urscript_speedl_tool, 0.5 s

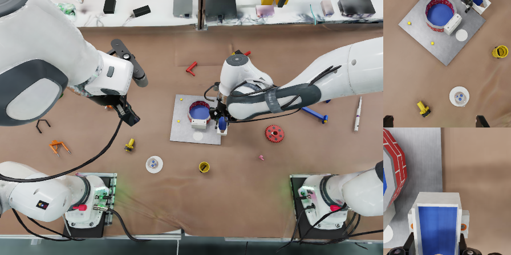R 124 835 310, -2 97 -24, 99 0 -11, 44. L -194 495 229, 9 99 8, 58 1 -81, 85. Camera 930, -3 94 33, 100 3 0

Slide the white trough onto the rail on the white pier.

speedl(in_tool([-0.009, -0.027, 0.001, -0.01, -0.02, -0.04]), a=5) # right
rq_move(240) # right
speedl(in_tool([0.000, 0.000, 0.000, 0.00, 0.00, 0.00]), a=5) # left
rq_move(0) # left
